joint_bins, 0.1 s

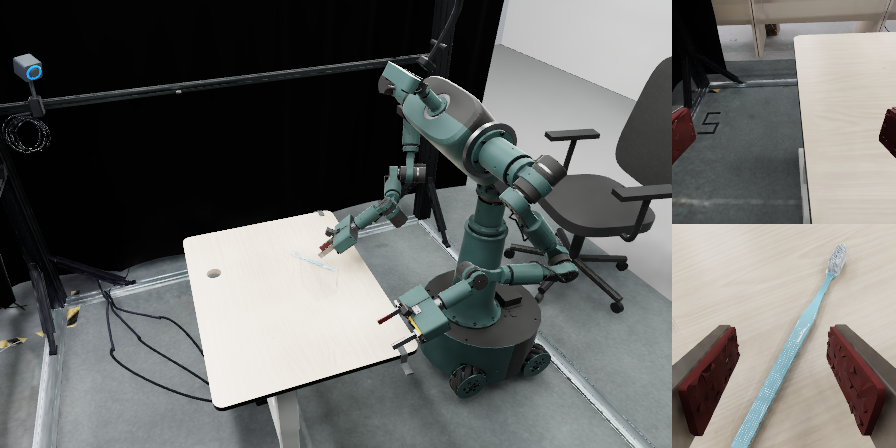R joints 151 -118 31 61 -49 -84 -89, 412 -76 60, 72 -21 -66, -39 -91 -13, 40. L joints -94 -92 107 -136 32 29 -19, 393 413 134, 93 -1 -37, -2 -100 -3, 86. Camera 848 1237 1120, -29 -77 -56, -94 35 0

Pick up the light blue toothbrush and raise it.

129 126 128 123 128 127 129 120 128 128 128 128 128 128 128 255
